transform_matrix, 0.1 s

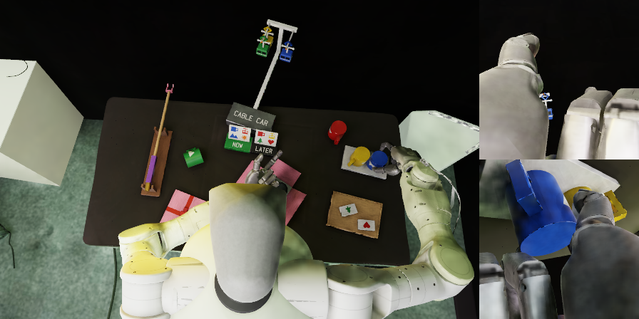R 472 -486 60, 17 34 -92, -90 43 0, 73, tips -41 -54 204, -39 -138 204, -16 -76 100, 4 -80 92, 22 -87 79. L 417 -73 209, 51 -32 80, 37 -76 -54, 74, tips -45 64 199, -44 151 197, -12 79 98, 5 80 91, 25 86 80. Camera 5 4 1310, 34 2 -94, 4 -100 -1
right matrix: -0.401 -0.901 0.167 0.472 -0.833 0.434 0.343 -0.486 -0.381 -0.001 -0.925 0.060; gripper: 0.073; thumb: -0.041 -0.054 0.204; index: -0.039 -0.138 0.204; middle: -0.016 -0.076 0.100; ring: 0.004 -0.080 0.092; little: 0.022 -0.087 0.079
left matrix: -0.777 0.370 0.510 0.417 -0.570 -0.757 -0.319 -0.073 0.268 -0.538 0.799 0.209; gripper: 0.074; thumb: -0.045 0.064 0.199; index: -0.044 0.151 0.197; middle: -0.012 0.079 0.098; ring: 0.005 0.080 0.091; little: 0.025 0.086 0.080

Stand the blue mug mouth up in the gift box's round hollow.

right matrix: -0.401 -0.901 0.166 0.472 -0.833 0.434 0.343 -0.485 -0.381 -0.001 -0.925 0.059; gripper: 0.076; thumb: -0.041 -0.055 0.204; middle: -0.015 -0.076 0.100
left matrix: -0.778 0.371 0.508 0.417 -0.570 -0.757 -0.320 -0.073 0.266 -0.538 0.800 0.209; gripper: 0.076
